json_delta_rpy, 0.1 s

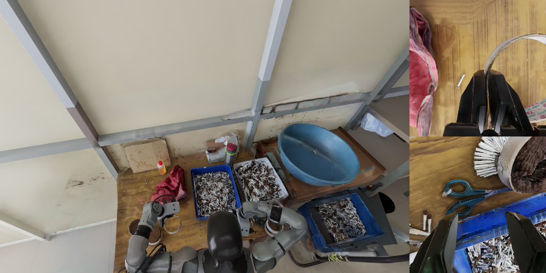R 198 -91 95, 3 20 -98, 13 97 20, 42. L 226 232 119, 16 -40 -90, -98 -16 -11, 3. Camera -126 78 1079, 67 -2 -74, -3 -100 0

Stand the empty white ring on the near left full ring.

{"right": {"position": {"x": -0.6, "y": -3.3, "z": -5.3}, "rotation": {"roll": -0.6, "pitch": -2.0, "yaw": 6.2}, "grip": 0.52}, "left": {"position": {"x": -7.2, "y": 23.5, "z": -4.1}, "rotation": {"roll": -0.7, "pitch": -0.7, "yaw": 0.7}, "grip": 0.00}}
